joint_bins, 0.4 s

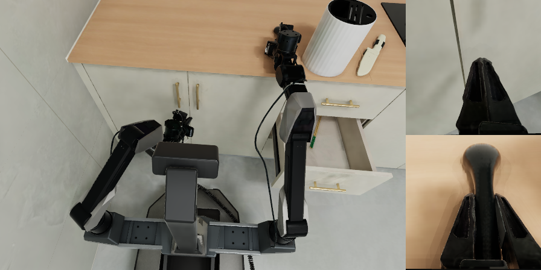R joints 5 140 -139 13 -14 2, 641 -310 214, 96 -13 -24, -13 -99 -1, 22. L joints -36 148 -52 -79 12 -4, 457 34 -76, 88 -39 -28, -41 -91 0, 0. Camera -172 -39 797, 53 1 -85, 5 -100 2

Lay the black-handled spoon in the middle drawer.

132 85 202 85 125 125 0 128 128 128 128 128 128 0
